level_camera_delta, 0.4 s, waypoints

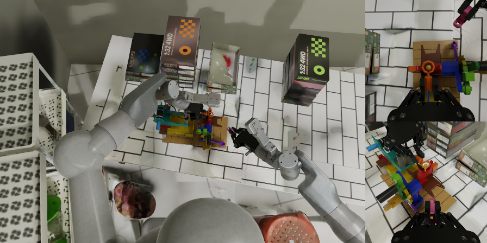R 207 1061 396, -58 48 66, 75 -1 66, 8. L 95 1068 471, 56 83 6, -10 14 -99, 12. Camera 1236, 1 93 38, 100 -2 0

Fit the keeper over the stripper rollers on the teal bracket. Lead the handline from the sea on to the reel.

R500500500500500500492 L497516500500500500488
